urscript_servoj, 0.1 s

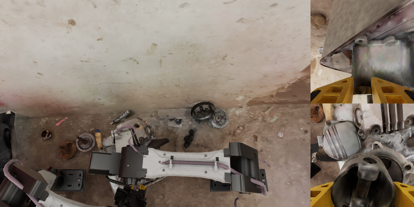R joints 86 109 94 -62 10 72, 56 67 131, 18 21 -96, 23 -96 -17, 58. L joints -112 103 64 -54 -34 86, -24 32 56, 55 -17 -82, 33 94 3, 18. Camera -27 -47 893, 35 2 -94, 0 -100 -2
servoj([1.4998, 1.8940, 1.6327, -1.0842, 0.1766, 1.2643]) # right
rq_move(97) # right
servoj([-1.9629, 1.8023, 1.1122, -0.9496, -0.5977, 1.4996]) # left
rq_move(206) # left

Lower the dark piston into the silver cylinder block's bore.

servoj([1.5080, 1.8887, 1.6333, -1.0883, 0.1513, 1.2784]) # right
rq_move(208) # right
rq_move(255) # left
